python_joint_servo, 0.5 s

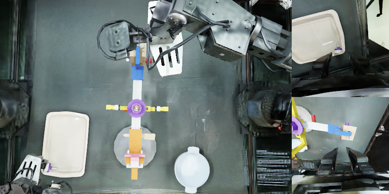R joints -20 13 -20 2 94 -27, 138 -61 236, -1 4 -100, 99 14 -1, 27. L joints -52 -6 46 3 44 -38, -207 307 40, -5 -7 -100, -96 29 3, 55. Camera -3 -2 699, 7 -5 -100, 0 -100 5
right.servo_j([-0.349, 0.235, -0.344, 0.030, 1.636, -0.468])
right.gripper.move(0.027)
left.servo_j([-0.915, -0.111, 0.809, 0.044, 0.763, -0.665])
left.gripper.move(0.055)

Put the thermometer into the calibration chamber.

right.gripper.move(0.028)
left.servo_j([-0.902, -0.081, 0.818, 0.050, 0.731, -0.662])
left.gripper.move(0.056)
